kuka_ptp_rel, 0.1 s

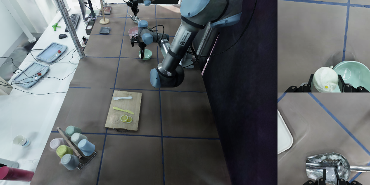R joints 68 -94 92 -68 130 -15, 471 -689 94, -1 0 -100, 70 -71 0, 20. L joints -25 -131 -99 -85 -107 -76, 368 65 101, 0 -1 -100, 4 -100 1, 58. Camera 366 1118 1010, 2 -57 -82, -100 -3 0

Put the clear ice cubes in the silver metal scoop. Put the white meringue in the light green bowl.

R: PTP_REL {A1 -0.73, A2 0.29, A3 -1.34, A4 1.58, A5 -0.26, A6 0.73}
R: GRIP(0.4)
L: PTP_REL {A1 0.79, A2 -0.89, A3 2.57, A4 -1.78, A5 0.56, A6 -0.58}
L: GRIP(17.9)
